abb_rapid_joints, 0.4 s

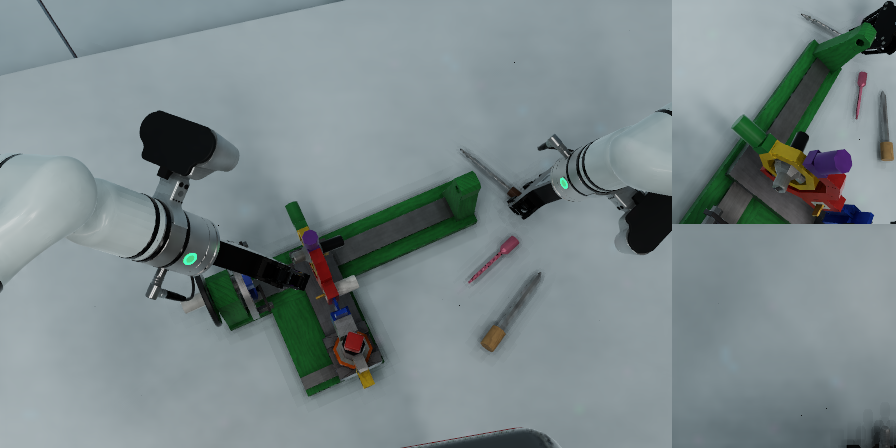R joints 36 86 -137 -57 -106 -46 -12, 370 -278 16, 19 13 -97, -47 88 3, 23. L joints -57 -79 138 70 66 63 -167, 310 49 184, -17 -53 -83, -61 -61 51, 25. Camera 112 49 1063, 26 -7 -96, -26 -97 0
T_ROB_R: MoveAbsJ [36.0,86.3,-136.5,-57.2,-106.4,-45.6,-11.7], vmax, fine, tool0;
T_ROB_R: g_MoveTo 23.1;
T_ROB_L: MoveAbsJ [-57.3,-78.7,137.7,69.8,66.1,63.2,-166.8], vmax, fine, tool0;
T_ROB_L: g_MoveTo 24.7;

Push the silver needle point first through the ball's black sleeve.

T_ROB_R: MoveAbsJ [36.3,86.6,-136.5,-57.0,-106.1,-45.8,-11.7], vmax, fine, tool0;
T_ROB_R: g_MoveTo 0.0;
T_ROB_L: g_MoveTo 24.5;
